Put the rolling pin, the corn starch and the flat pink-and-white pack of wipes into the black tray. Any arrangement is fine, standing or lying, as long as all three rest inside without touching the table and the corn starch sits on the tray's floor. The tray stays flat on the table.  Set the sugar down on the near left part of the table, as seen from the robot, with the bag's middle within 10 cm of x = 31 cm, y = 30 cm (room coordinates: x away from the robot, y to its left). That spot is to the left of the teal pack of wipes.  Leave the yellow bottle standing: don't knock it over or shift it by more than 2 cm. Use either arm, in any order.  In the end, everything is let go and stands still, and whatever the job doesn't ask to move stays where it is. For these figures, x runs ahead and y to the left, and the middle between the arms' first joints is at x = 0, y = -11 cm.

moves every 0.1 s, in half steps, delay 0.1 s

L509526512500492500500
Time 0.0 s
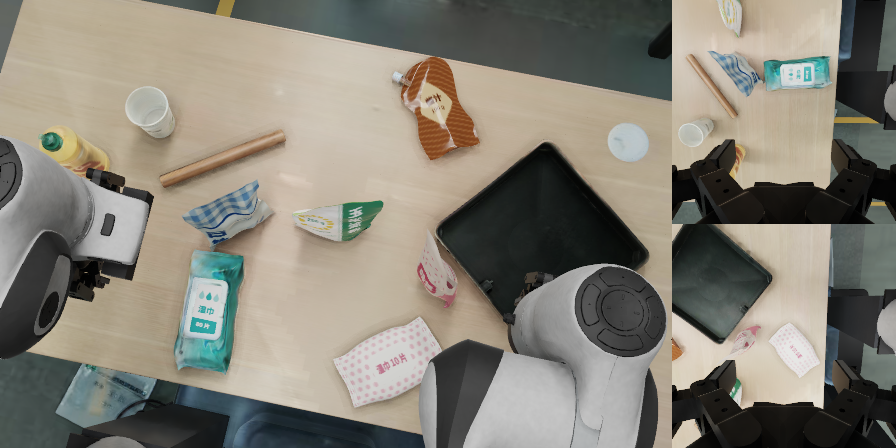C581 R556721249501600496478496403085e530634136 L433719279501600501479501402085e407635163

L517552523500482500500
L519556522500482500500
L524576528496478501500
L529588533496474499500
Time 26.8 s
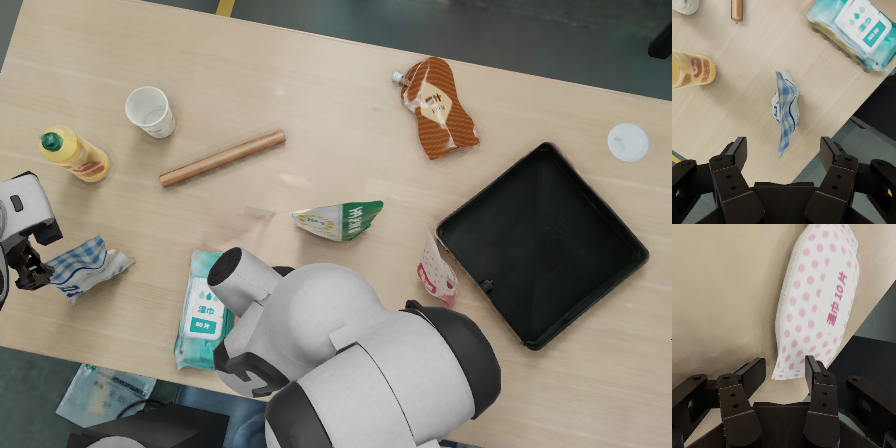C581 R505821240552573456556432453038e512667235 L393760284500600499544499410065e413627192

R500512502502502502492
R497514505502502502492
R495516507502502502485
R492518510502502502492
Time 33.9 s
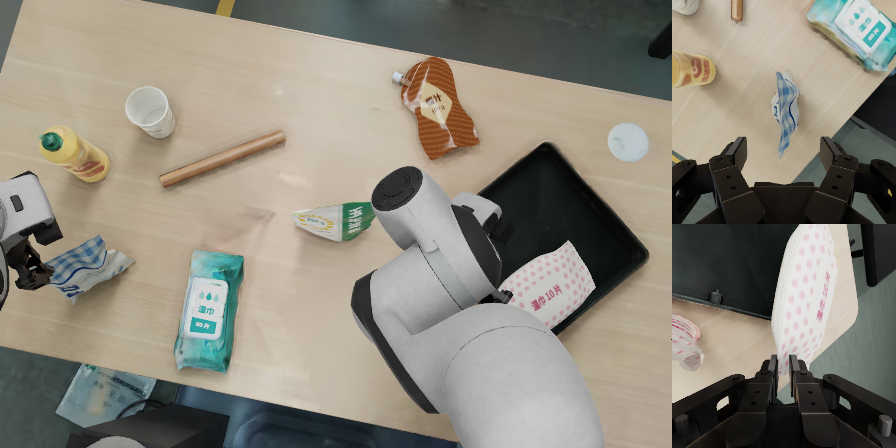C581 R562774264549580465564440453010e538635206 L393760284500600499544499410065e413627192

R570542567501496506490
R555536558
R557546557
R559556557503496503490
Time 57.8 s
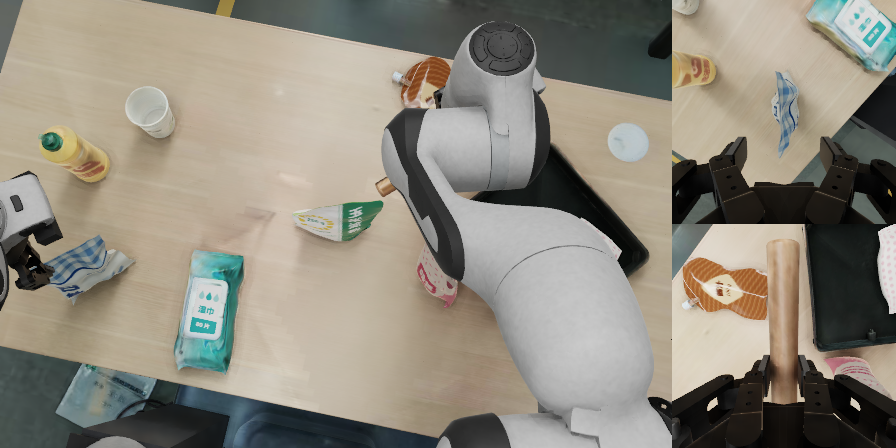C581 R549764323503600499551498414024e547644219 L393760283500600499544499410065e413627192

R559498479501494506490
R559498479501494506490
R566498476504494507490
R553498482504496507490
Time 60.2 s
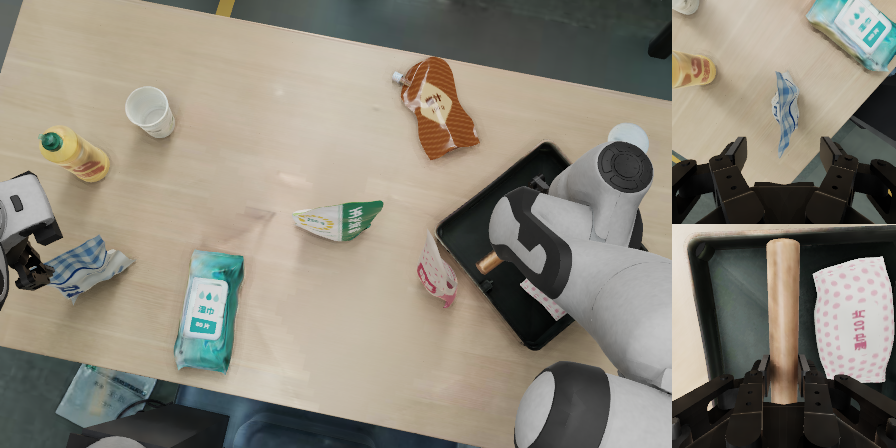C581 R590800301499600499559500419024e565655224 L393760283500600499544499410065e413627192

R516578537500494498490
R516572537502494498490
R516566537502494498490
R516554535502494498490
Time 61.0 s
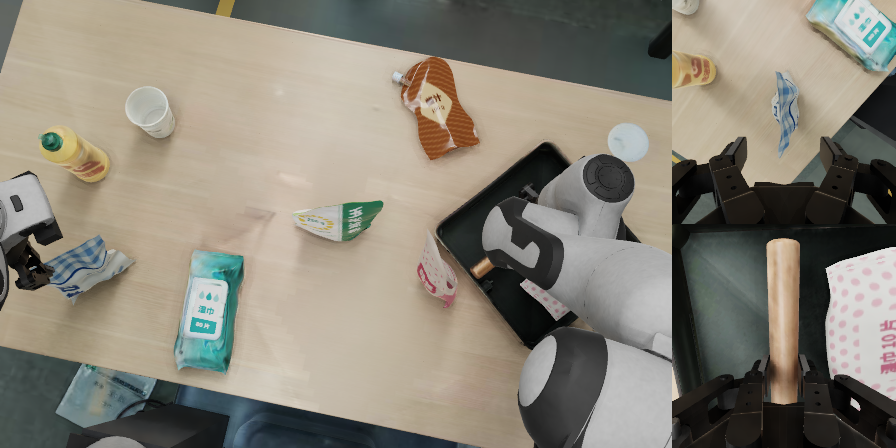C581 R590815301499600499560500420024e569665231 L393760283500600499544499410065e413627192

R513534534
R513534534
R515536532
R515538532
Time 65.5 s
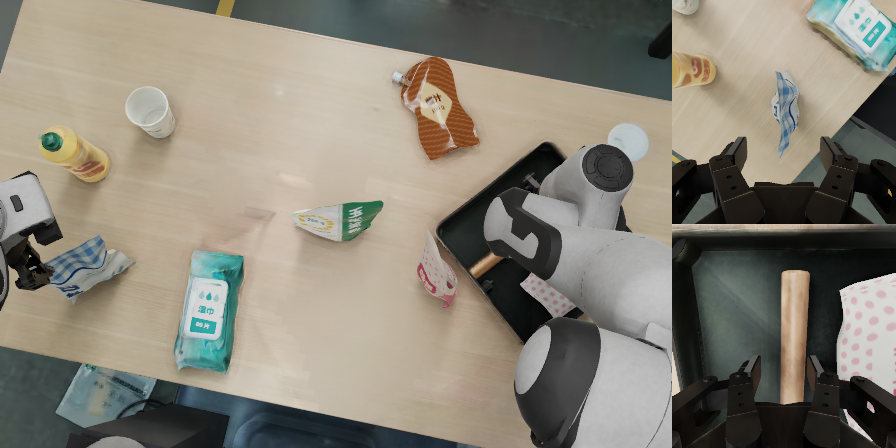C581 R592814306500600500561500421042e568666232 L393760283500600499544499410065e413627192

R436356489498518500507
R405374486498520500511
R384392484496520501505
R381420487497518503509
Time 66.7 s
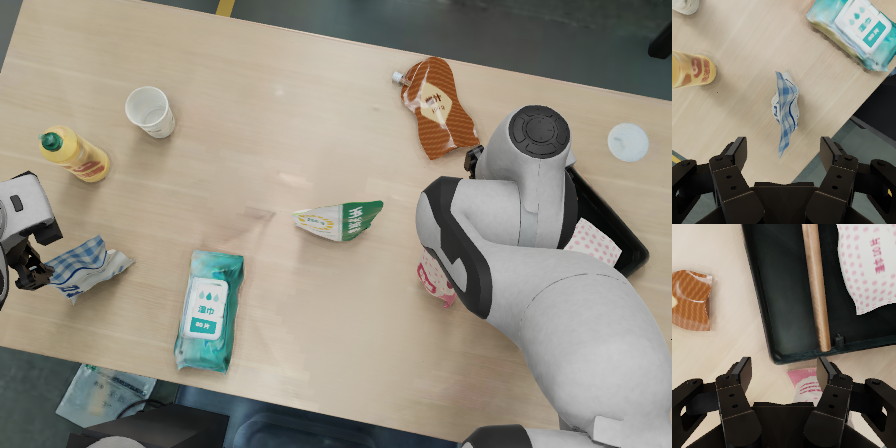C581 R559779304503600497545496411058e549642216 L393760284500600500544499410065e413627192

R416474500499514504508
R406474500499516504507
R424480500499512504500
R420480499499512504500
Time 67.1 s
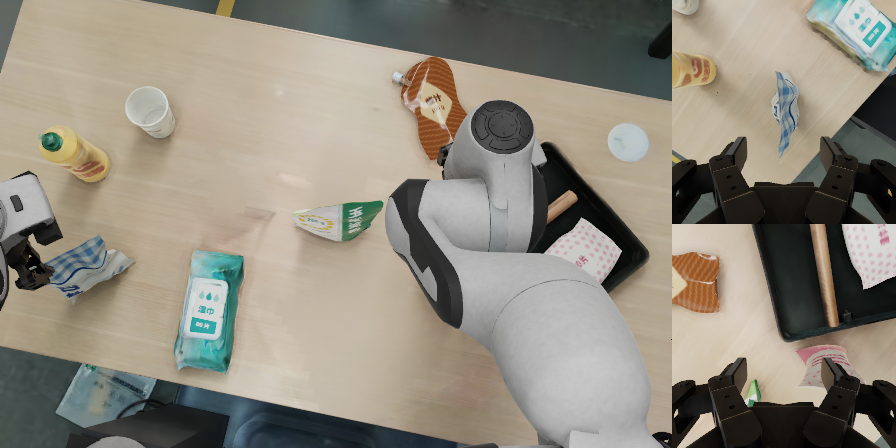C581 R548776304503600496541495409066e545640214 L393760284500600500544499410065e413627192

R416482500499514504500
R405482498499516504500
R422486500499514506500
R418490499499514506500
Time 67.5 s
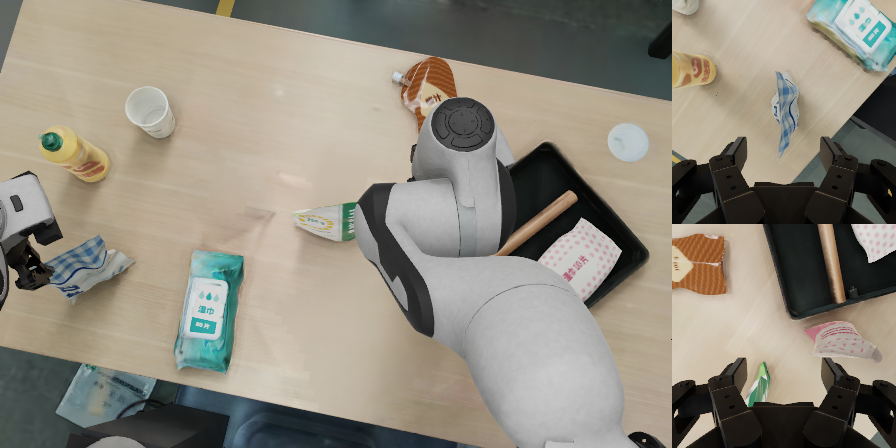C581 R537773304503600496537495407066e541639213 L393760284500600500544499410065e413627192

R414492498499514506500
R403494498497516505500
R422494498497512505500
R416494502497512505500
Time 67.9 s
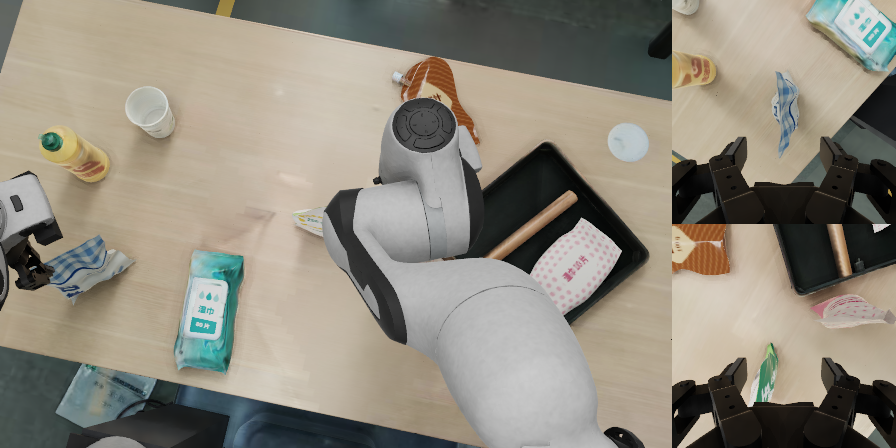C581 R526773303503600496532495405066e538639212 L393760284500600500544499410065e413627192

R413496504499514504500
R408496508499514504500
R420496509497512505500
R425498512497510505500
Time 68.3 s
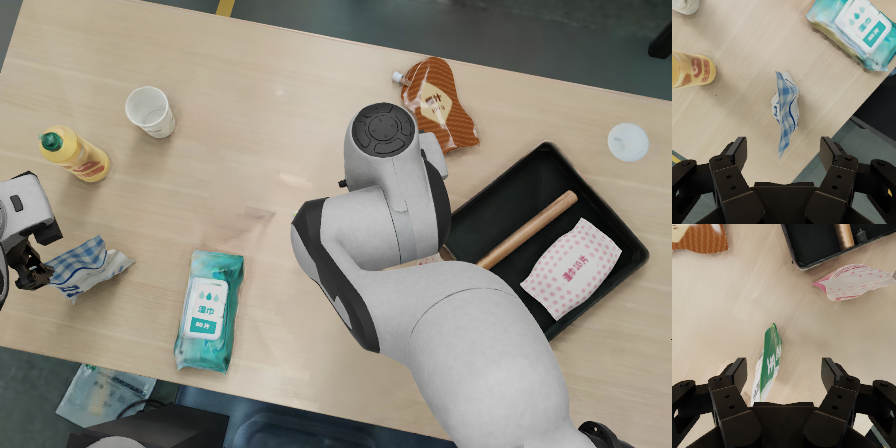C581 R515773301503600495527495404066e535639212 L393760284500600500544499410065e413627192

R436500516497510505500
R440502517497510507500
R445506518497510507500
R448508517497510507500
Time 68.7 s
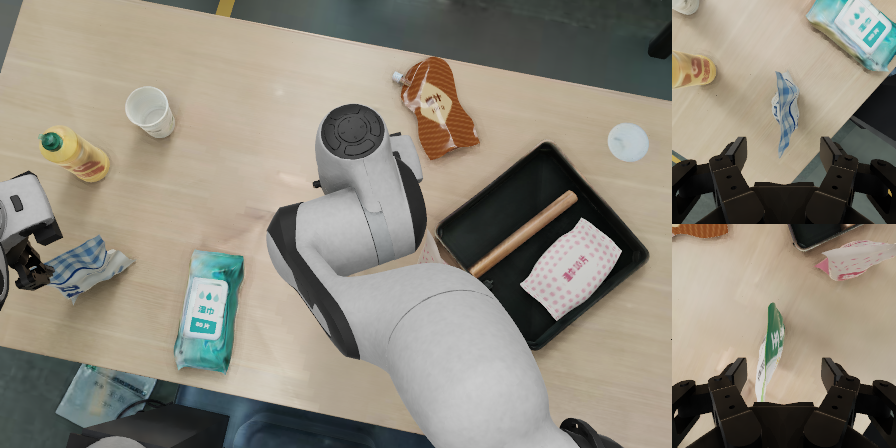C581 R508772300503600495525495403066e533639212 L393760284500600500544499410065e413627192

R453510518497508507500
R455510518495508505500
R455512518495508505500
R455512520495508507500
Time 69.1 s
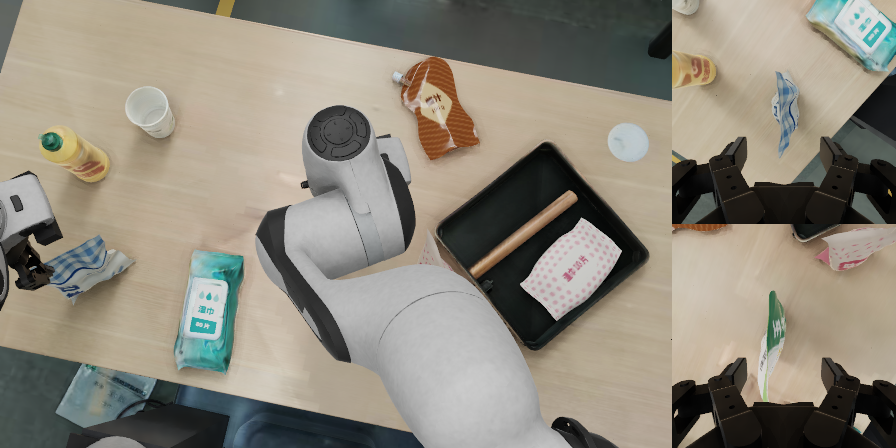C581 R504771300503600495523495403066e532639212 L393760284500600500544499410065e413627192

R455512520497506507500
R461514519497506507500
R467512519497506507500
R472512520497506507500
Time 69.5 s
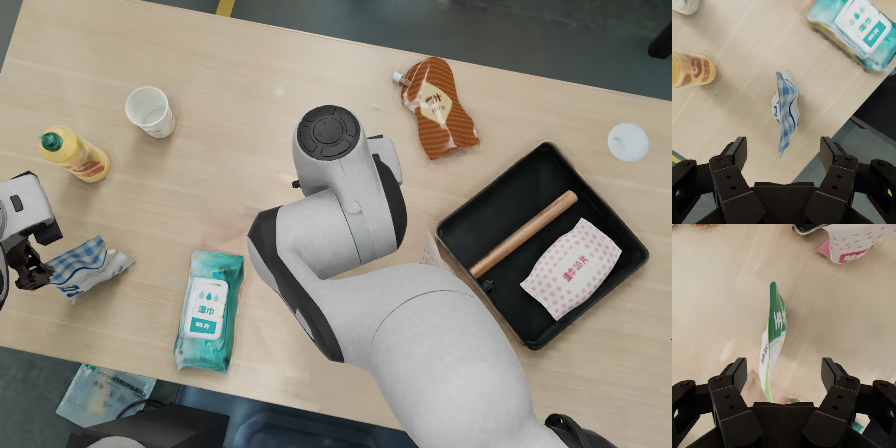C581 R502771300503600495522495403066e531639212 L393760284500600500544499410065e413627192

R474512520497504507500
R474512520497504507500
R474512520497504507500
R478512519497504505500
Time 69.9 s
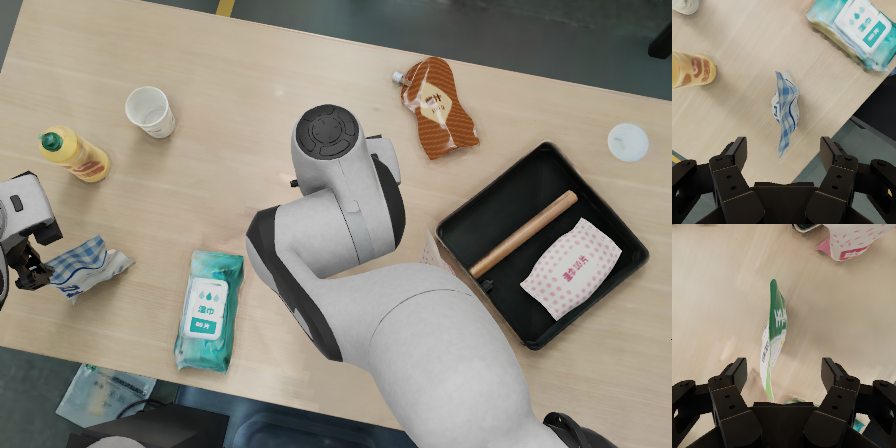C581 R501771300502600495521495402066e531640213 L393760284500600500544499410065e413627192

R485510514
R493506508
hold
R504496499
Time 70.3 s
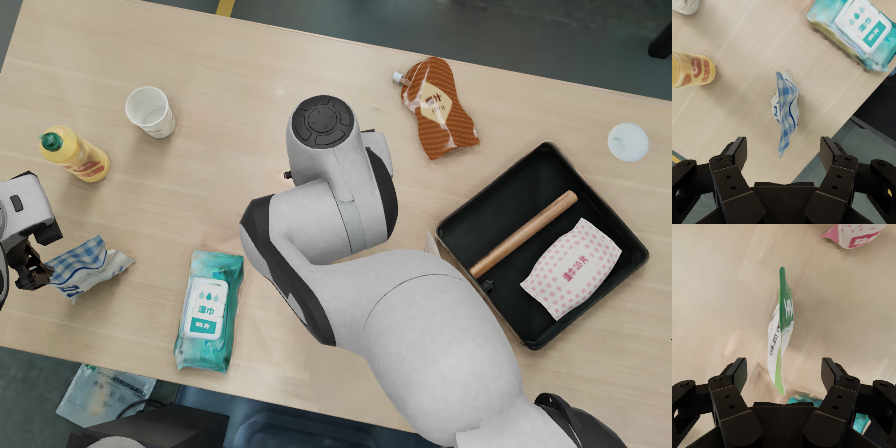C581 R498773303500600494520494402066e530642216 L393760284500600500544499410065e413627192

R505494497
R505494497
R503494495
R503494495
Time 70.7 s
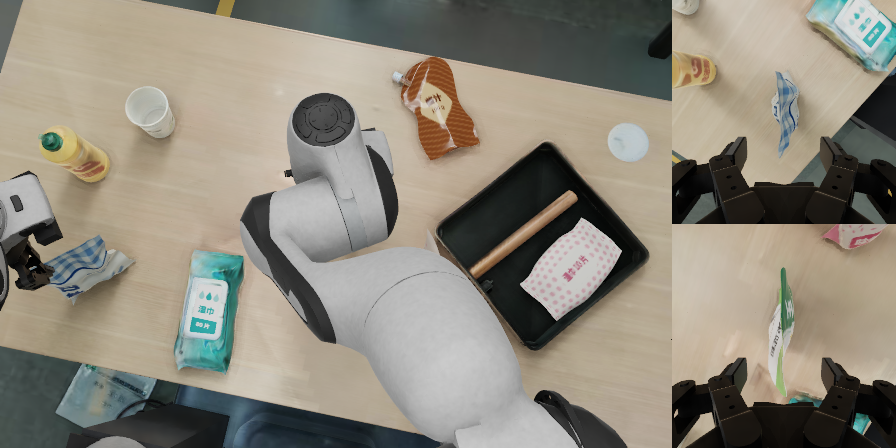C581 R498773303500600494519494402066e530642216 L393760284500600500544499410065e413627192

R503494495
R503494495
R503494495
R503494495
R503496495
R501498496
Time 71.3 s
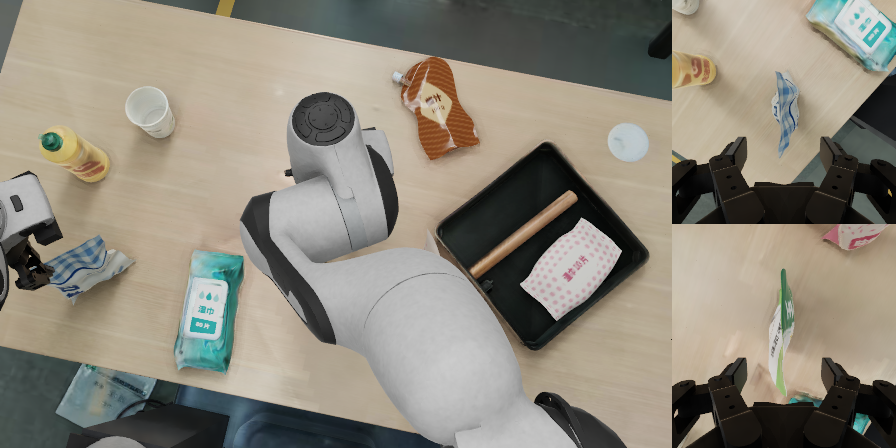C581 R498773303500600494519494402066e530642216 L393760284500600500544499410065e413627192

R501502494
R501502494
R501502496
hold
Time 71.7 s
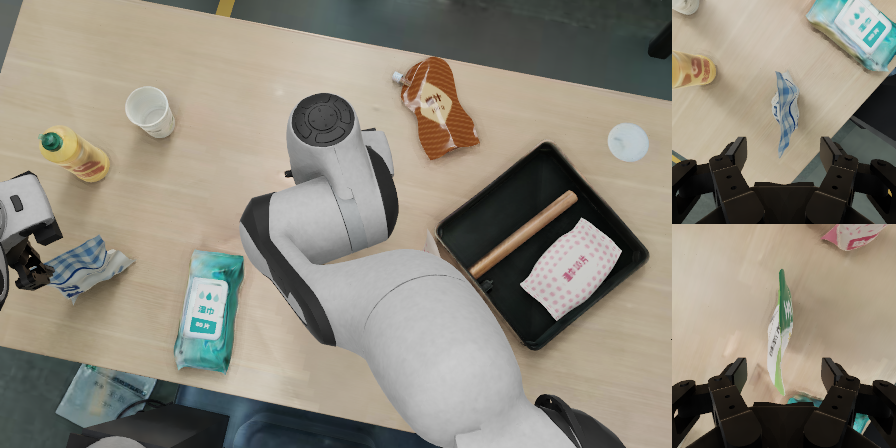C581 R498773303500600493520494402066e530641216 L393760284500600500544499410065e413627192

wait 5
R511524506
R525546511500504502500
R525566513
R519576514500504502500
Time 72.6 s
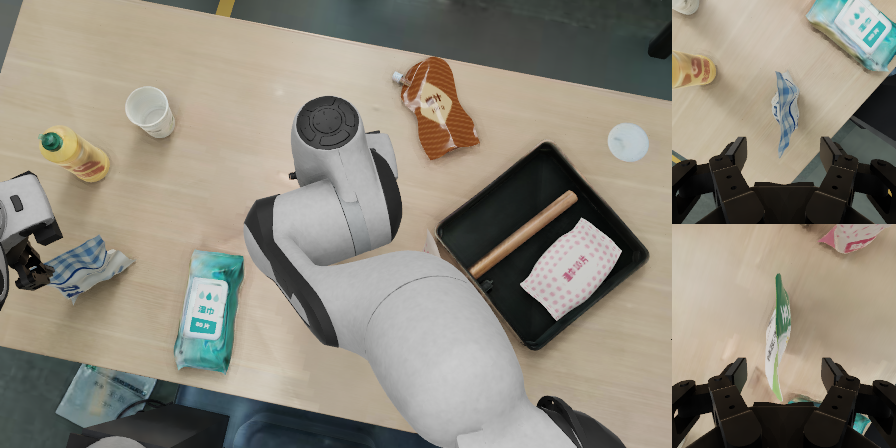C581 R501774302501600494518494402066e531642216 L393760284500600500544499410065e413627192

R509572512
R499566515
R495556515
R495548515
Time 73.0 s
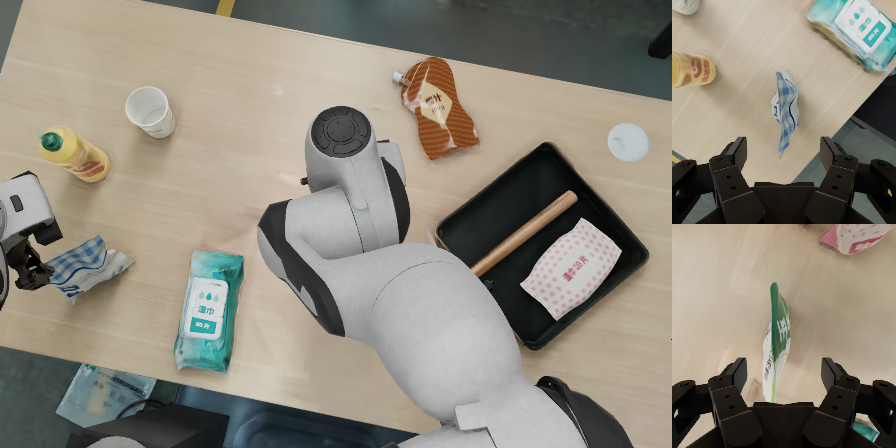C581 R503782302500600493516493402066e531644220 L393760284500600500544499410065e413627192

R496542517
R497540517
R498538519
R498534519
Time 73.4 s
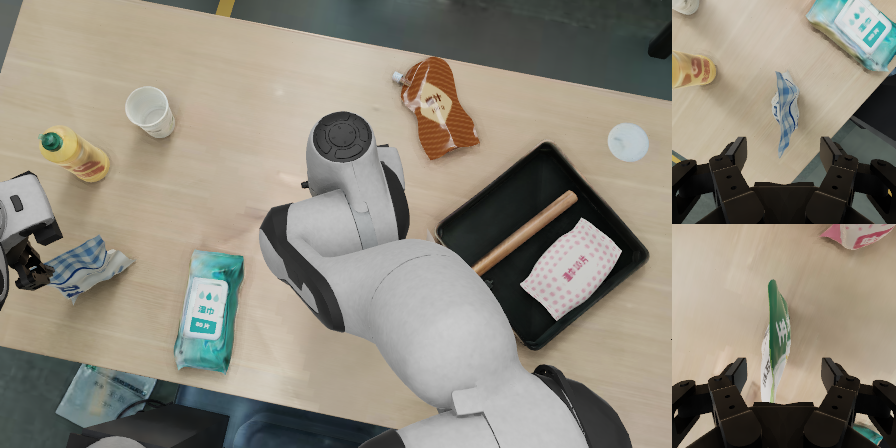C581 R503786302499600493516493402066e531646222 L393760284500600500544499410065e413627192

R496534519
R496536519
R496532519
R496528521502498498460
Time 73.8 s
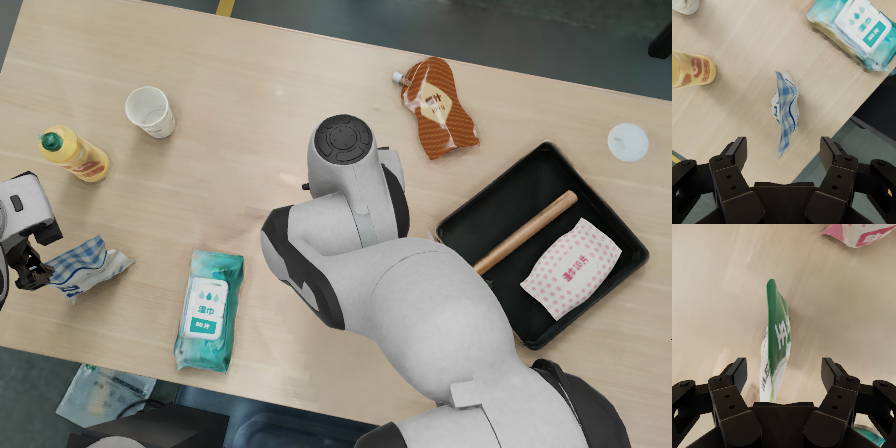C581 R503788301499600493516493402066e531647223 L393760284500600500544499410065e413627192

R498524521502498498460
R496520521502498498460
R497520523502498498460
R497520523502498498467
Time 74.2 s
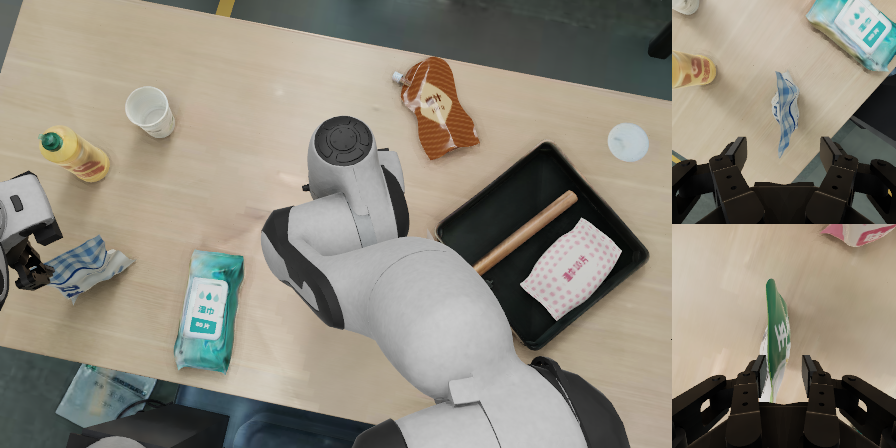C581 R503789301499600493516493402028e530648224 L393760284500600500544499410065e413627192

R498520521502498498476
R499518515502498498485
R500516508500498498486
R499514504500500500486
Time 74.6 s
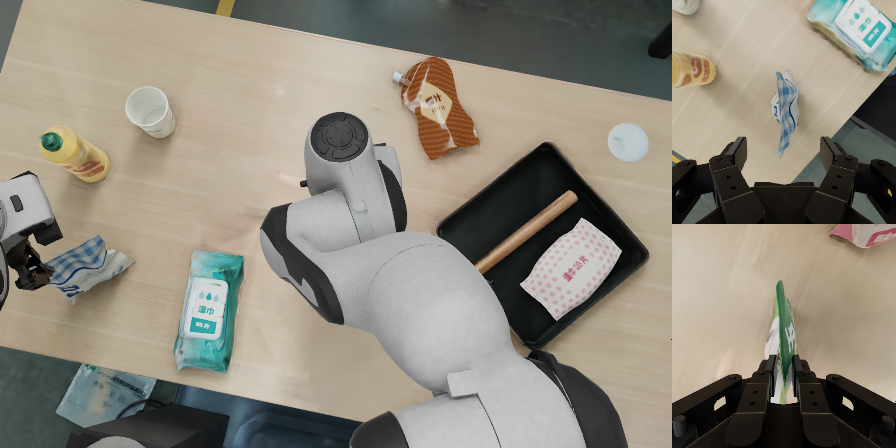C581 R502790303500600494517494402014e530649225 L393760284500600500544499410065e413627192

R500510502
R500510502
R500508502
R500508502
R500508502
R500508502
R500508502
R500508502
R500508502
R500508500
R500508500
R500508500
R500482502
R502456502500498500490
R525430521500490500490
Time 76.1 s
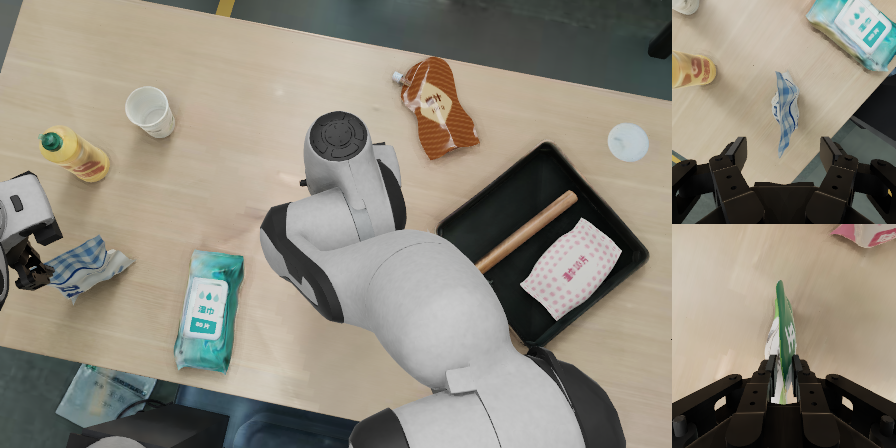C581 R502790304500600494517494402014e530649225 L393760284500600500544499410065e413627192

R549404537500480500490
R571404546498476500490
R586414549498476500490
R586432547498476500490
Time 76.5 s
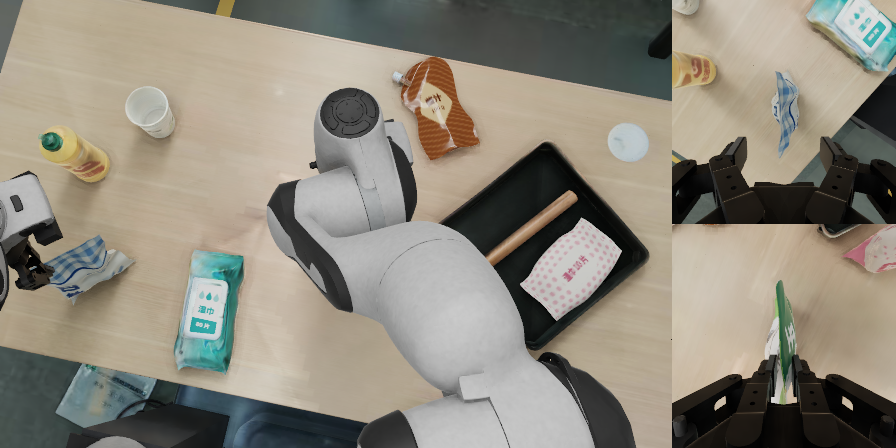C581 R508783311501600495524495403014e532648225 L393760284500600500544499410065e413627192

R564452529496482501490
R559462528496480501490
R560470532496478501490
R568474543496476501490
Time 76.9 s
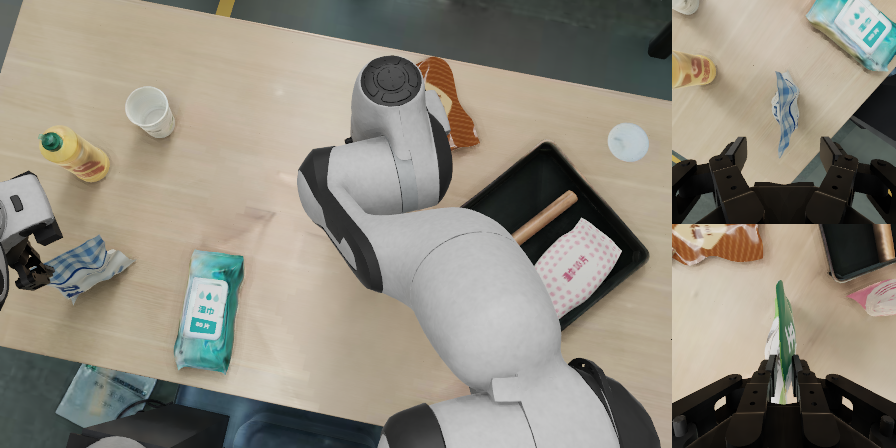C581 R519777318501600495532495405013e537648225 L393760284500600500544499410065e413627192

R557478537496482501490
R566478533496482501490
R573476527496480501490
R583474525496476501490
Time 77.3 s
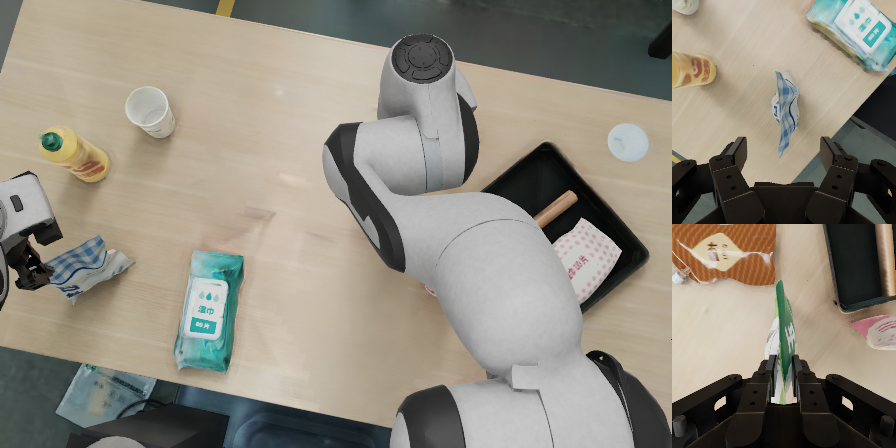C581 R529776324502600495539495408013e540650227 L393760284500600500544499410065e413627192

R567472516496480501490
R573472507496480501490
R575470496497480503490
R584470490497478503490
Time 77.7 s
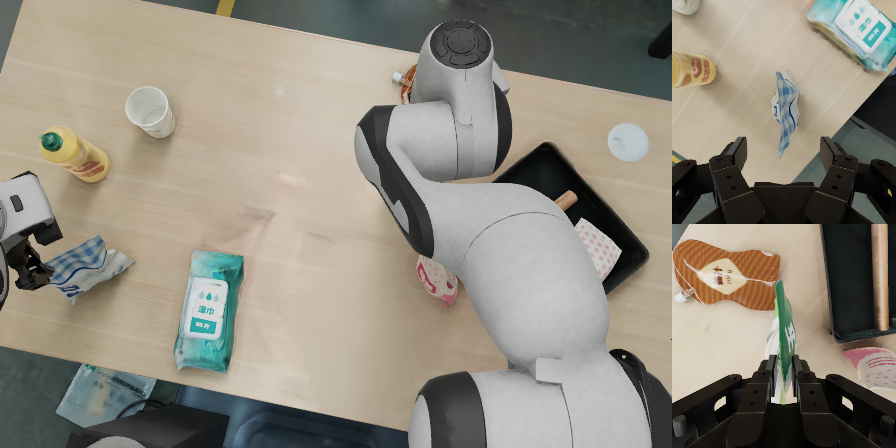C581 R540776327503600495547495412013e544652228 L393760284500600500544499410065e413627192

R569470487497482503490
R571468477496480501490
R572466466496478501490
R579464457496476501490
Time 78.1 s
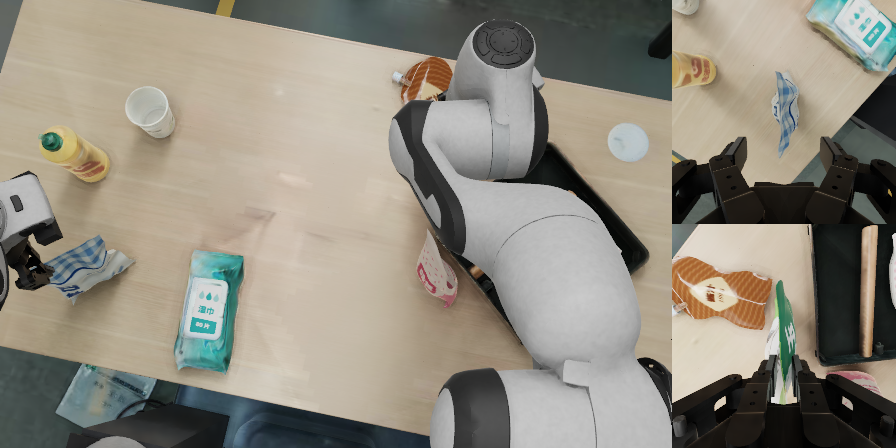C581 R552775327503600495554495416013e548652228 L393760284500600500544499410065e413627192

R563462458498480500490
R566464447498480500490
R567464439498480500490
R573464431498476500490
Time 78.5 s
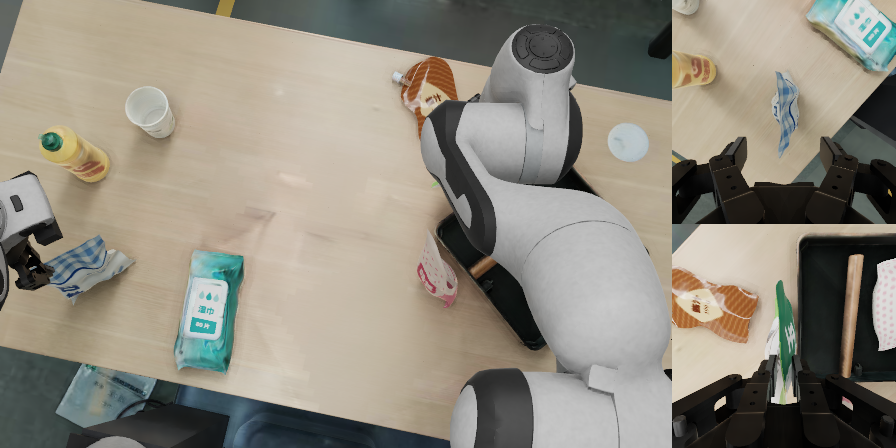C581 R564775325503600495561494421013e552651226 L393760284500600500544499410065e413627192

R558466438500480500490
R557482441502480502490
R555500443502478502490
R553510444502478502490
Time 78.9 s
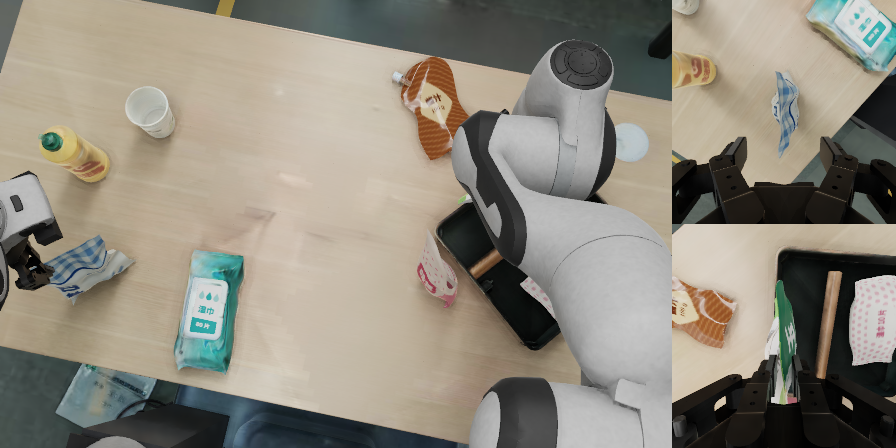C581 R574776319503600494567493426013e555650224 L393760284500600500544499410065e413627192

R537524453500482500490
R519528465502488500490
R502530479502490502490
R493520487502492502490
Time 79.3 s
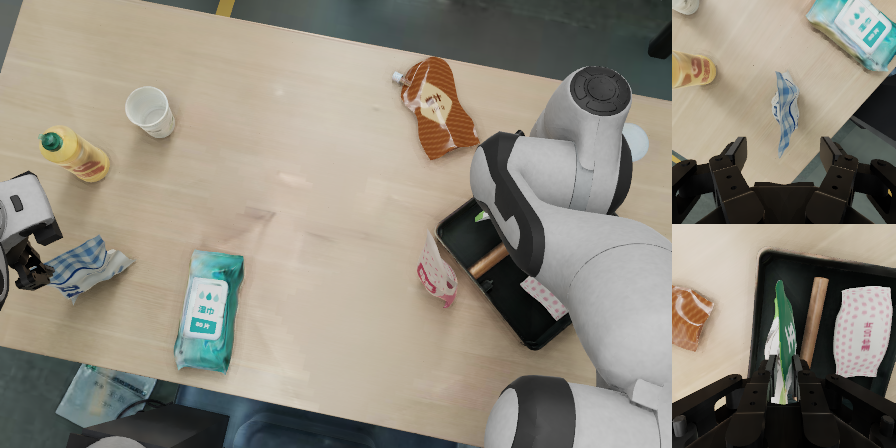C581 R581782314504600494572493431013e558650223 L393760284500600500544499410065e413627192

R494516491500494502490
R496508493502494502490
R499504494
R499502494
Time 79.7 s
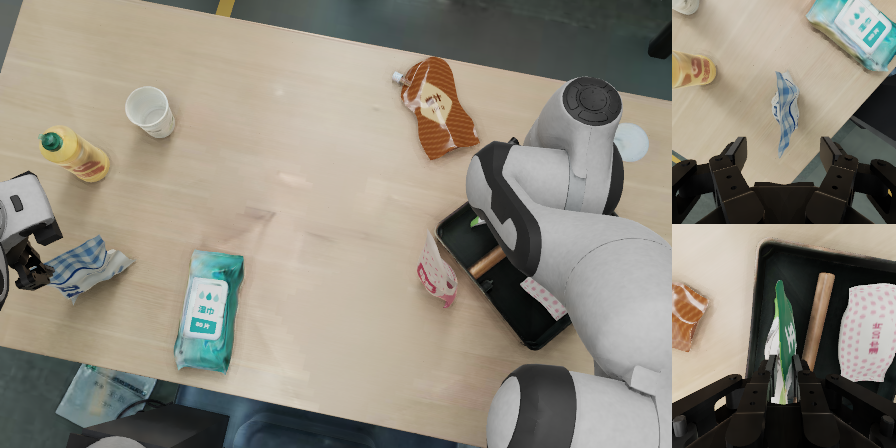C581 R580787313503600494573493431013e559653225 L393760284500600500544499410065e413627192

R501496494
R501496494
R501498494
R501504494
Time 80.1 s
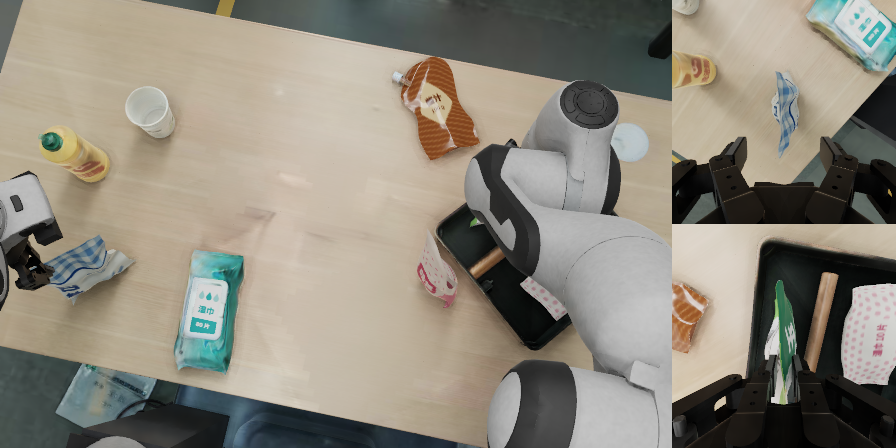C581 R580789313503600494573494432013e559654226 L393760284500600500544499410065e413627192

R501504494
R501504494500496500540
R501504494500496500540
R501504494500496500540
R501502494502496500532
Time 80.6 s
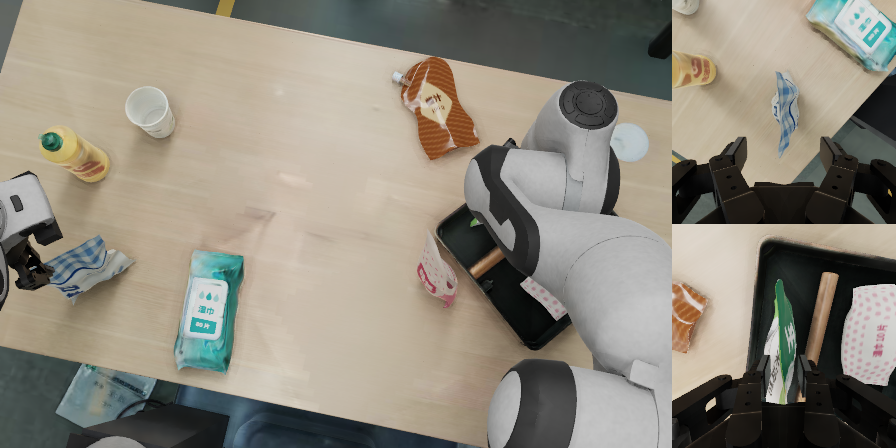C581 R580790313503600494573494432032e559654226 L393760284500600500544499410065e413627192

R501494496502496500519
R501490496502498500507
R501490494
R500490492
